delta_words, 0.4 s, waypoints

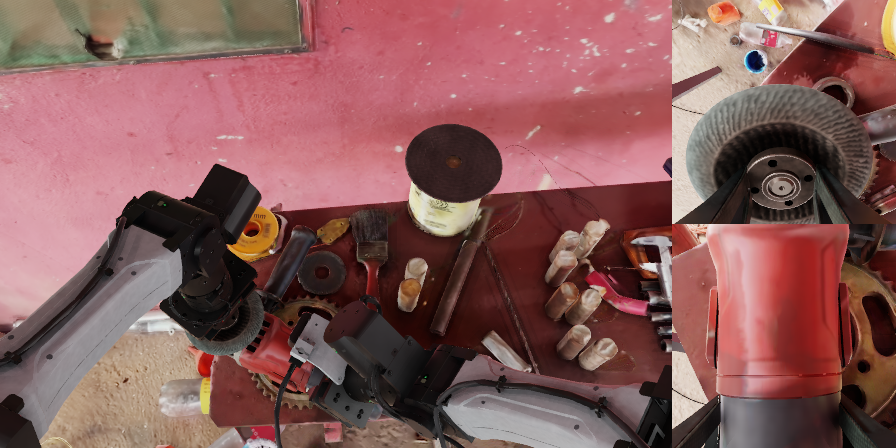R -29 793 220, -54 80 26, 44 1 90, 57. L -160 734 286, -1 100 6, 60 -4 80, 38. Camera 844, -2 87 49, 100 2 0

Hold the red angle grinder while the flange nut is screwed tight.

R right 0 tipaway 1 close 41 L right 1 down 8 near 1 tipnear 1 cw 14 tipleft 2 close 10
